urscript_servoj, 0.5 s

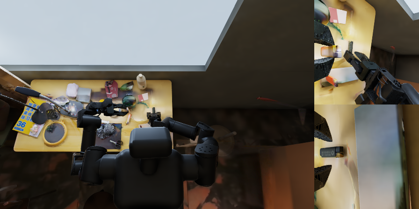R joints -34 -22 78 -88 95 -12 62, 409 -11 22, 53 3 -85, -5 100 1, 47. L joints 4 25 6 -112 -14 19 -87, 374 173 201, 13 -77 -63, -98 -18 1, 22. Camera 7 -22 1380, 33 -1 -94, 0 -100 1
servoj([-0.5859, -0.3875, 1.3618, -1.5363, 1.6521, -0.2099, 1.0885]) # right
rq_move(128) # right
servoj([0.0759, 0.4450, 0.0975, -1.9480, -0.2383, 0.3352, -1.5132]) # left
rq_move(196) # left

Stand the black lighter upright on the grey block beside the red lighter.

servoj([-0.5786, -0.3791, 1.3640, -1.5151, 1.6586, -0.1947, 1.0798]) # right
rq_move(235) # right
rq_move(231) # left
